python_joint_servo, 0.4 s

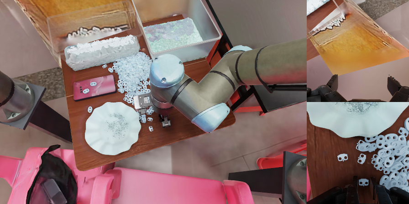R joints 153 -67 123 -146 -90 128, 103 -10 14, 0 0 -100, 90 43 0, 24. L joints 73 -126 112 -103 -82 -15, 373 563 461, 46 1 -89, -2 100 1, 88. Camera -120 -36 700, 36 9 -93, 27 -96 1
right.servo_j([2.668, -1.168, 2.142, -2.546, -1.574, 2.231])
right.gripper.move(0.024)
left.servo_j([1.273, -2.198, 1.956, -1.796, -1.433, -0.265])
left.gripper.move(0.088)

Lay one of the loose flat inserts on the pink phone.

right.servo_j([2.668, -1.164, 2.142, -2.549, -1.574, 2.231])
right.gripper.move(0.015)
